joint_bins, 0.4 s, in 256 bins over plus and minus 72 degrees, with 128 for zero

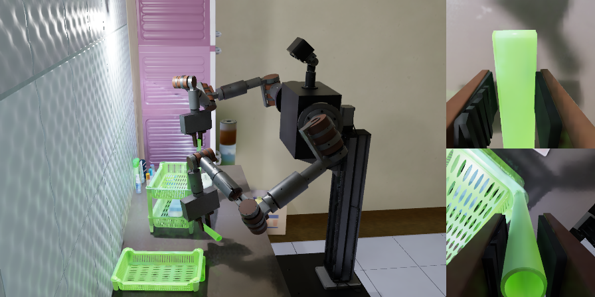R joints -13 88 49 -67 59 123 122, 442 -75 309, -6 6 -100, -87 -49 2, 19. L joints 33 66 -36 -87 -68 107 -1, 438 292 89, -16 -5 -99, -88 -44 17, 23. Camera 528 1773 958, -10 -93 -34, -99 11 0

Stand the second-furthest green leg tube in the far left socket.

139 131 124 132 133 129 127 159 124 130 108 153 98 138 90 67
